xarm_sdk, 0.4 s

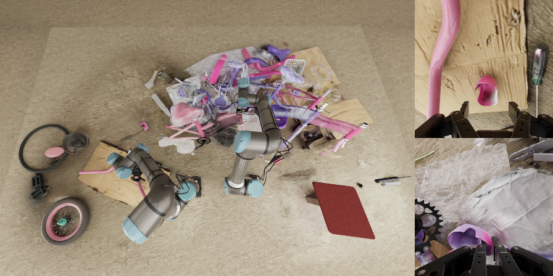R 674 -256 86, -9 -28 -96, 21 93 -29, 12. L 104 546 84, -36 -41 -84, 76 -66 -1, 69. Camera 94 113 1248, 25 -3 -97, -3 -100 2
right.set_servo_cartesian([674.1, -256.1, 86.1, -163.1, -1.4, 166.9])
right.set_gripper_position(119)
left.set_servo_cartesian([103.5, 545.6, 83.6, -179.5, 32.9, 49.3])
left.set_gripper_position(668)

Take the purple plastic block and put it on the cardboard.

right.set_servo_cartesian([675.4, -239.4, 107.6, -164.7, -0.3, 161.8])
right.set_gripper_position(4)
left.set_gripper_position(674)
